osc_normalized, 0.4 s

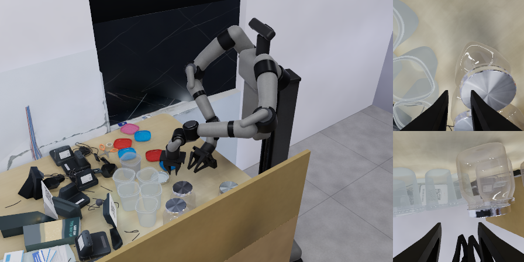R 369 152 124, 78 41 -48, -39 91 14, 39. L 475 205 176, 1 -2 -100, -89 45 -2, 23. Camera 846 1494 1302, -29 -77 -56, -94 35 0

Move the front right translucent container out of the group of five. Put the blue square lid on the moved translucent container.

[-0.003, -0.368, -0.069, 0.171, 0.496, -0.651, 0.47, 0.134, -0.473, 0.032, 0.001, -0.039, 0.820, 0.49]
